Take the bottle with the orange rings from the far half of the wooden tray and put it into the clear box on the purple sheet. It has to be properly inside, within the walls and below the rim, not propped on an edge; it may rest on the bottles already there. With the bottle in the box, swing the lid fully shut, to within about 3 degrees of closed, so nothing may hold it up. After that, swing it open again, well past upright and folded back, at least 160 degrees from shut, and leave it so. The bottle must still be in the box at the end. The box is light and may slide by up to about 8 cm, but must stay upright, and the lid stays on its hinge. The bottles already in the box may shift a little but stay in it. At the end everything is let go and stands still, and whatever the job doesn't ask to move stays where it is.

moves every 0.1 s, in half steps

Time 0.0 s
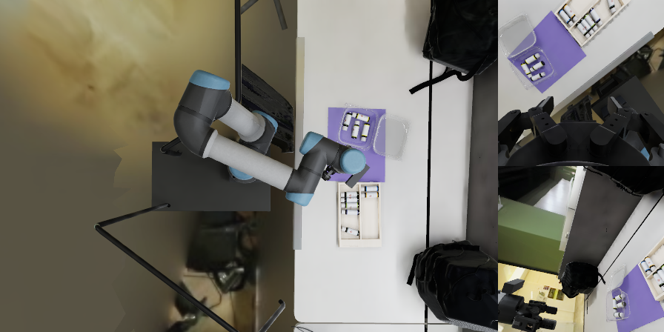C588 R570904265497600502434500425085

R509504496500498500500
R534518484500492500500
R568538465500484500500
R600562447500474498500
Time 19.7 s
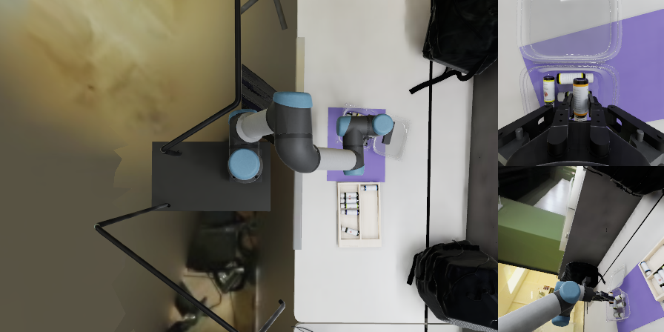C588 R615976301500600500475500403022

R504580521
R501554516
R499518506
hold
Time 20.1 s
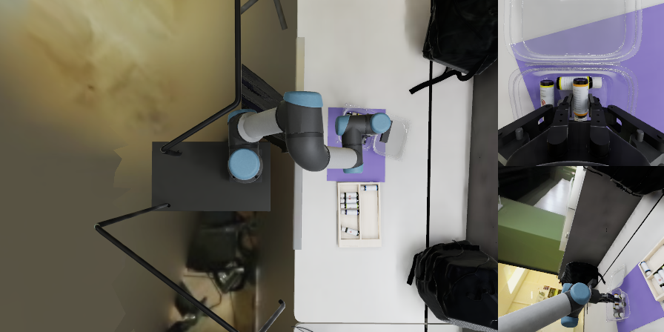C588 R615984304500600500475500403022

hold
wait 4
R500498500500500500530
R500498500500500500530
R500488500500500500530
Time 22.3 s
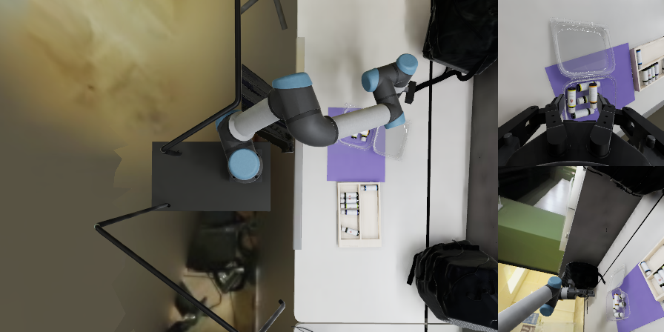C588 R629958322494591458472458414052

R517518497485504505500
R531538498472510509500
R543556498457514510500
R551568502449512510500
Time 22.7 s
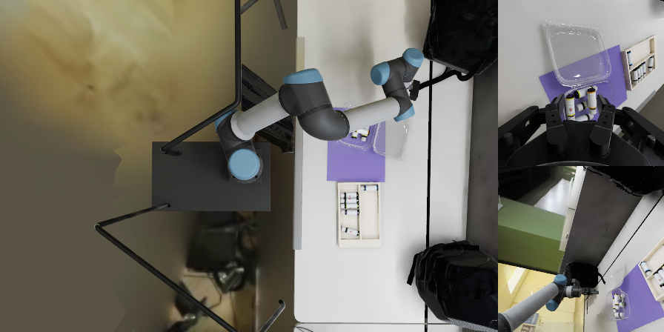C588 R635964322487581442469441425052

R552576504443506509500
R549576508444500505500
R543570511449496502500
R535558511459494500500
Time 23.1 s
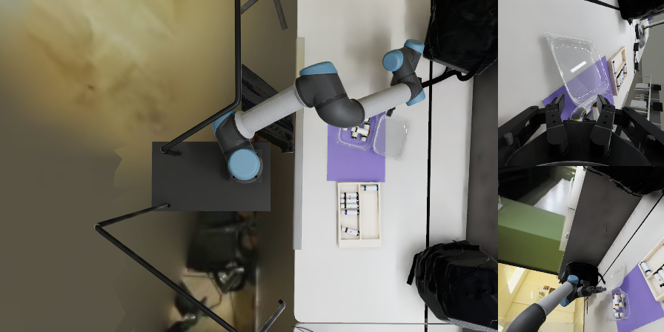C588 R644977323485557419471419449052

R521540508475496501500
R509520506490498500500
R502506502
hold
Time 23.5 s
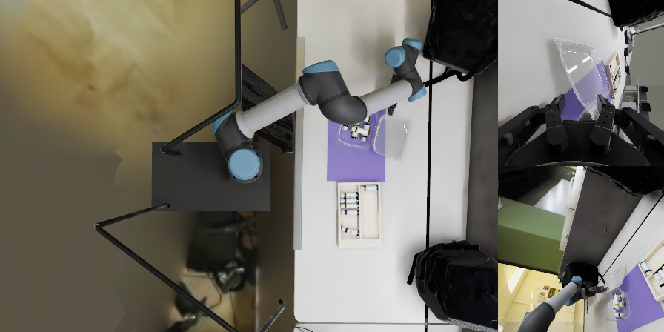C588 R646981324486550415471415455052

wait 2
R496508491
R493516482
R493520474
R496512481
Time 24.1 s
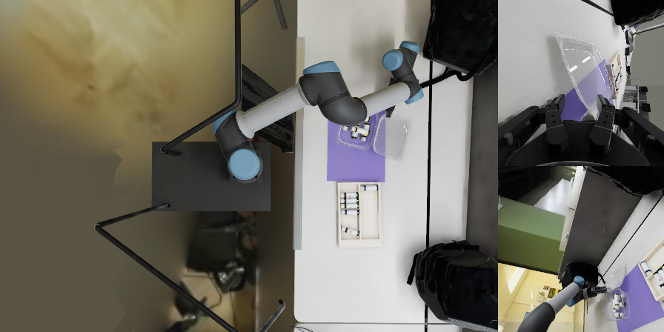C588 R645984321486550415472415455052

R497502477
R495496473
R495494464
R495494466
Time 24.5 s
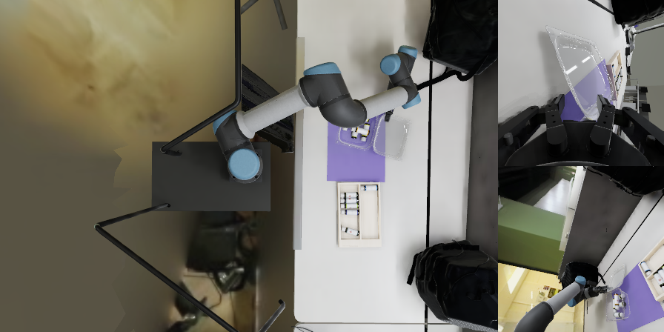C588 R643985316486550415472415455052

R504486472497508485500
R510476480496516471500
R515466487494522460500
R514460493494524460500
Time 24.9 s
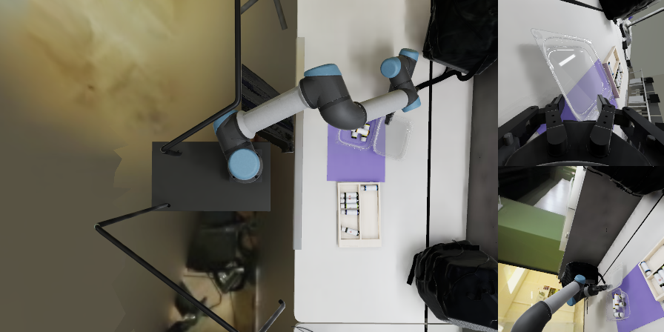C588 R644983314486550414457419460052

R513456498494524460500
R510452500494524460500
R504452501494522460500
R500454502494522460500
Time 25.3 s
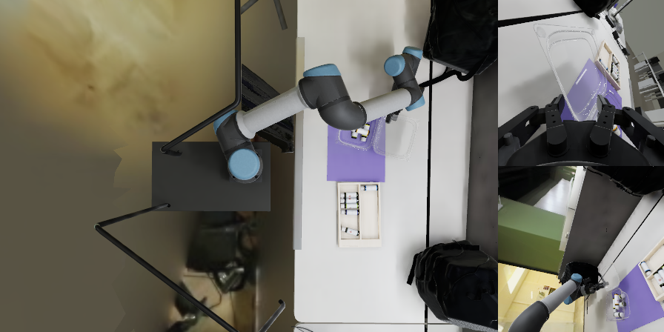C588 R645976314486549414431433473052

R495458505494524458500
R491460506496524458500
R486464507496524460500
R486466507494522460500
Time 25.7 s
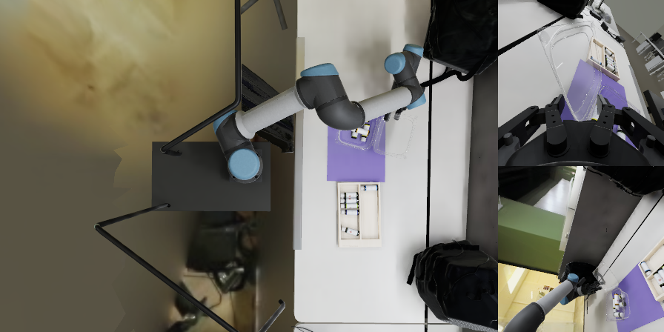C588 R644971314486550415415449484052

R482470509493524462500
R480472510493524462500
R476476509495524462500
R475478511494524460500
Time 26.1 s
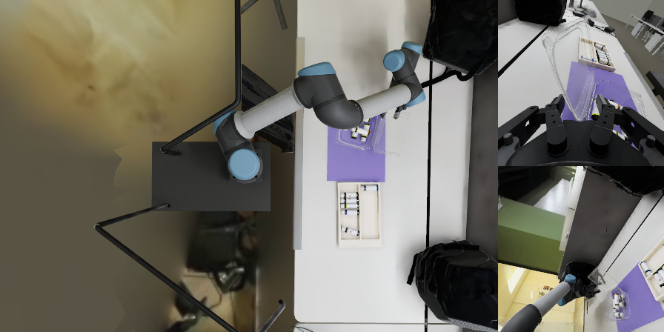C588 R640967316485550415404473502052

R473480511494524460500
R473482511493526462500
R469486510493526462500
R469488510493526462500
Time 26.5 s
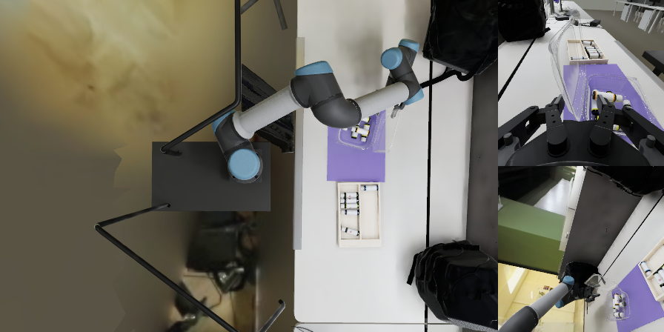C588 R636965318483550415401494516052

R467490510493524462500
R470494508493524462500
R468496508493524462500
R470498508493524462500
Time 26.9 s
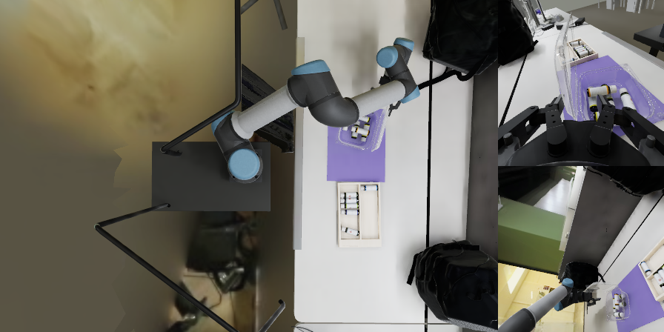C588 R630965319482550415407519530052

R470500508493524462500
R470502508491524462500
R470504506491526462500
R470504506491526462500
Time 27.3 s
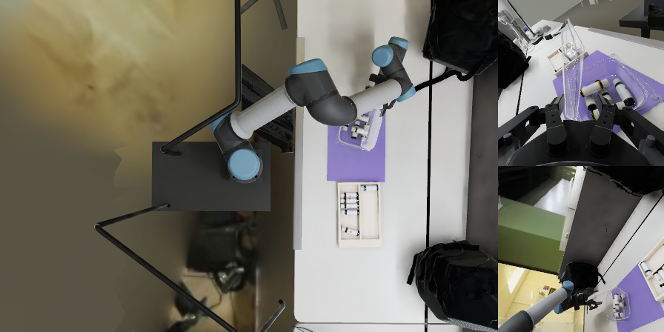C588 R624966321481549415421544543052

R472508507493526462500
R472510509491524462500
R476510507491524462500
R476508507491524462500
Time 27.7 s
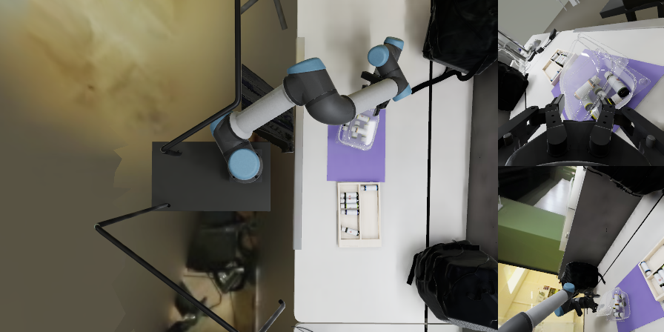C588 R620969322479549416442563551052

R487504505497516477500
R488502510497514477500
R489500512495516474500
R490500510495514476500
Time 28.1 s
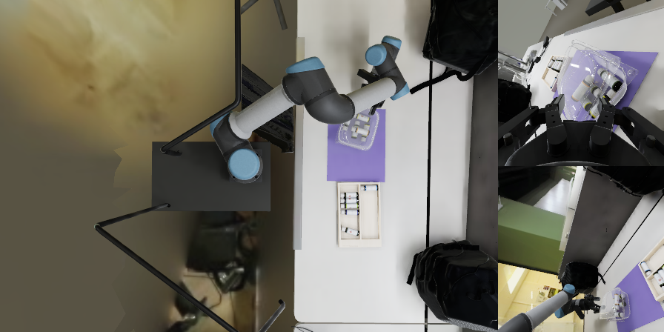C588 R617970323479550416458573554052

R496500511495512483500
R501500515497510485500
R500502518496512481500
R501500515497508485500
